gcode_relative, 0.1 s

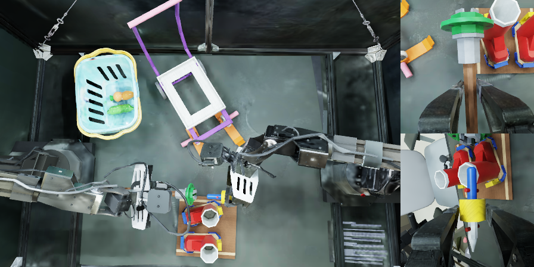R -61 -57 208, -58 35 -74, 73 -17 -66, 32. L -58 108 171, 0 -60 -80, -100 0 0, 12. Camera 3 7 866, 15 2 -99, 1 -100 -1

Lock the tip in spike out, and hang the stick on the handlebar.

T1 G91 G1 X0.1 Y2.5 Z-0.5 A-0.2 B0.2 C-0.3 S0.0
T2 G91 G1 X0.0 Y0.0 Z0.0 A0.0 B0.0 C0.0 S0.0
